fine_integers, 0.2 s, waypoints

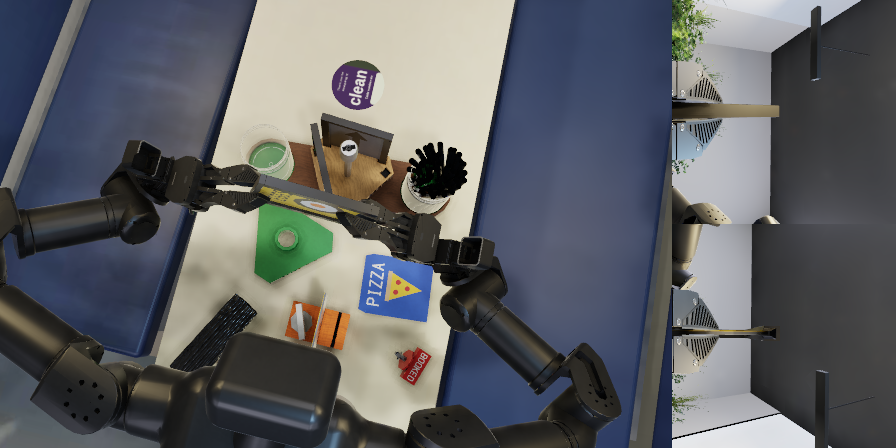R 337 -43 379, 0 82 58, 100 -1 1, 4. L 338 95 401, 0 -87 50, -100 1 0, 14. Camera 166 -68 1259, 17 4 -98, 22 -98 -1
33710,-4324,37852,-7473,-7494,-14518,404,33796,9492,40141,8141,-8142,14068,1414

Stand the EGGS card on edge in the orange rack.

33693,-4590,37733,-7488,-7488,-14525,0,33844,9837,40225,8151,-8149,14053,0
